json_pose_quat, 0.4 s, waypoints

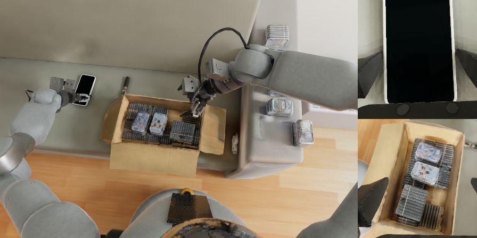R 423 62 344, -11 64 -76, 98 17 0, 97. L 558 565 6, 49 -5 -87, -9 -100 0, 88. Camera 116 33 1101, 31 3 -95, 10 -100 0
{"right": {"position": [0.423, 0.062, 0.344], "rotation": [0.262, -0.604, -0.720, -0.222], "gripper": 0.097}, "left": {"position": [0.558, 0.565, 0.006], "rotation": [0.014, 0.966, -0.044, 0.255], "gripper": 0.088}}

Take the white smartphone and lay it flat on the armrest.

{"right": {"position": [0.423, 0.062, 0.345], "rotation": [0.261, -0.604, -0.720, -0.223], "gripper": 0.098}, "left": {"position": [0.559, 0.566, 0.007], "rotation": [0.013, 0.966, -0.044, 0.256], "gripper": 0.037}}
